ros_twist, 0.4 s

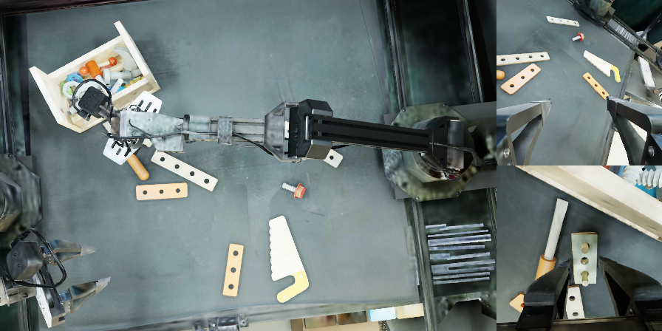R 117 146 27, 12 14 -98, 77 -64 0, 31. L -143 209 196, 17 -86 -49, -81 -40 43, 61. Camera -76 -63 1097, 9 -2 -100, -12 -99 0

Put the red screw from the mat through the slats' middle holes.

right_twist: {linear: {x: 0.001, y: -0.002, z: -0.006}, angular: {x: 0.01, y: -0.01, z: 0.00}}
right_gripper: {position: 0.053}
left_twist: {linear: {x: 0.000, y: 0.000, z: 0.000}, angular: {x: 0.00, y: 0.00, z: 0.00}}
left_gripper: {position: 0.061}
